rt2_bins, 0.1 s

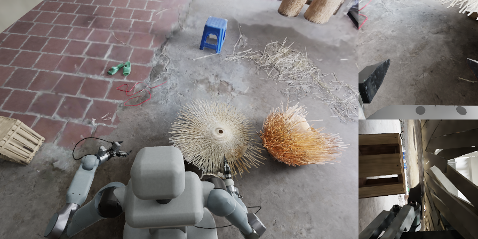R 337 -422 207, 99 1 14, -14 -1 99, 14. L 430 291 297, 59 -59 -56, -71 -71 0, 101. Camera -136 -48 1554, 52 -3 -85, -5 -100 1

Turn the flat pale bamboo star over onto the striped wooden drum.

0 127 127 126 128 127 127 255 128 128 128 128 128 128 0
